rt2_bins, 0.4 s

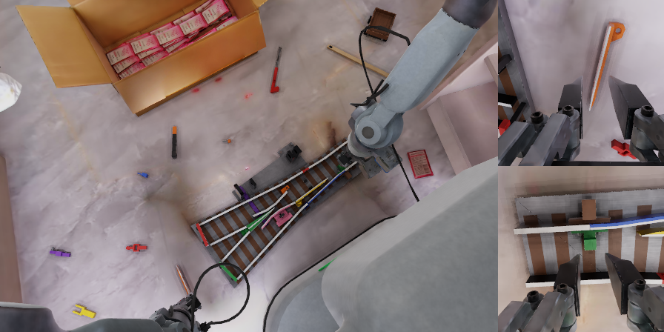R 228 -183 73, 1 0 -100, -6 100 0, 24. L 155 389 78, 20 -9 -97, -5 99 -11, 23. Camera 151 199 1089, 21 -14 -97, -55 -84 0

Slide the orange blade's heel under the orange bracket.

0 128 128 128 128 128 128 194 127 132 121 140 122 108 201
